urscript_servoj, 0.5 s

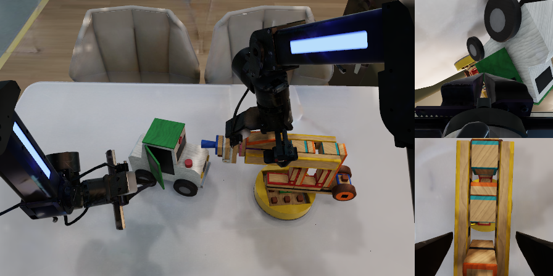R joints 18 126 95 -62 17 -61, 390 -175 193, -2 -28 -96, -99 17 -2, 83. L joints 1 145 57 34 65 83, 392 117 95, 28 -90 -34, 88 10 47, 0. Camera 5 27 702, 64 -7 -76, -11 -99 0
servoj([0.3077, 2.2033, 1.6531, -1.0819, 0.3021, -1.0670]) # right
rq_move(4) # right
servoj([0.0155, 2.5339, 0.9878, 0.6014, 1.1384, 1.4462]) # left
rq_move(255) # left

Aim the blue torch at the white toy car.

servoj([0.3330, 2.1604, 1.7727, -1.2409, 0.2796, -1.0495]) # right
rq_move(0) # right
servoj([0.0030, 2.5429, 0.9948, 0.6208, 1.1226, 1.4185]) # left
